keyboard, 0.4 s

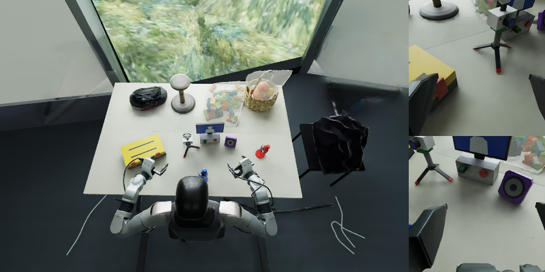R 155 1040 412, -45 35 82, 88 1 48, 82. L -232 1040 415, 48 35 80, 86 -1 -51, 83. Camera 1193, 0 88 47, 100 0 0

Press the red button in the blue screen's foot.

esc
